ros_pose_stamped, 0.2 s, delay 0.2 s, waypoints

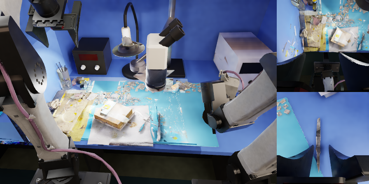R 293 -241 23, 79 -43 -44, -46 -89 4, 38. L 274 276 308, 50 0 -87, 2 -100 1, 87. Camera -241 -1 548, 77 8 -63, 8 -100 -3
right_pose: {position: {x: 0.2929, y: -0.2413, z: 0.0230}, orientation: {x: 0.828, y: -0.191, z: 0.508, w: 0.139}}
right_gripper: {position: 0.0383}
left_pose: {position: {x: 0.2738, y: 0.2765, z: 0.3085}, orientation: {x: 0.966, y: 0.012, z: 0.257, w: 0.002}}
left_gripper: {position: 0.0870}

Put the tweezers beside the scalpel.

right_pose: {position: {x: 0.2910, y: -0.2146, z: 0.0527}, orientation: {x: 0.816, y: -0.198, z: 0.526, w: 0.130}}
right_gripper: {position: 0.0377}
left_pose: {position: {x: 0.2738, y: 0.2765, z: 0.3086}, orientation: {x: 0.966, y: 0.012, z: 0.257, w: 0.002}}
